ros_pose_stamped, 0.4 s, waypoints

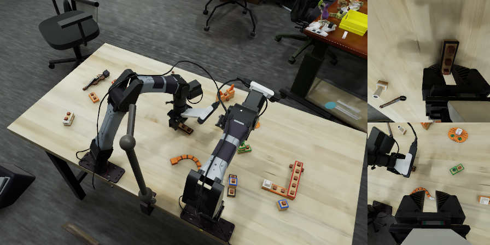R 270 -194 234, 45 33 -83, 16 -94 -30, 31. L 350 57 12, 0 0 -100, -98 19 0, 31. Camera -382 -345 1064, 56 29 -78, 47 -88 0
right_pose: {position: {x: 0.2696, y: -0.1938, z: 0.2343}, orientation: {x: -0.956, y: -0.041, z: -0.241, w: 0.165}}
right_gripper: {position: 0.0313}
left_pose: {position: {x: 0.3503, y: 0.0574, z: 0.0122}, orientation: {x: 0.637, y: -0.771, z: 0.000, w: 0.001}}
left_gripper: {position: 0.0308}

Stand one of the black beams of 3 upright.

right_pose: {position: {x: 0.2707, y: -0.2135, z: 0.2247}, orientation: {x: -0.964, y: -0.003, z: -0.221, w: 0.149}}
right_gripper: {position: 0.0321}
left_pose: {position: {x: 0.3513, y: 0.0571, z: 0.0115}, orientation: {x: 0.637, y: -0.771, z: 0.000, w: 0.002}}
left_gripper: {position: 0.0504}
